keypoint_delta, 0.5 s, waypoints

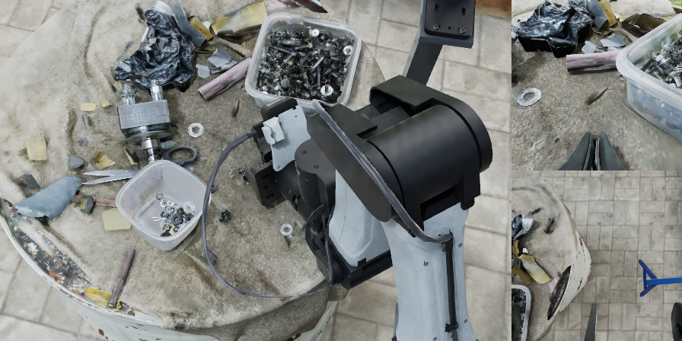R 40 470 788, -49 87 9, 19 1 98, 98. L 5 771 425, -48 34 81, 86 0 51, 5. Camera 792, 0 90 43, 100 0 0

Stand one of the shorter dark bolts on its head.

R500500500 L500497501495497498503497502
